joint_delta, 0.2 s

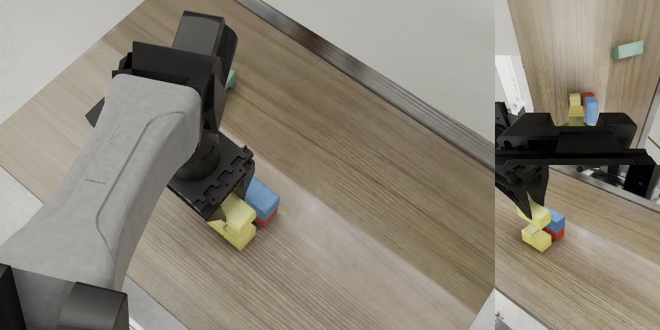R joints 27 84 61 -60 0 -62, 238 76 90, 10 5 -99, 100 -2 10, 25. Camera 49 -107 750, 33 28 -90, 64 -77 0

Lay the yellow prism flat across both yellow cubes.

R502552501511501502475
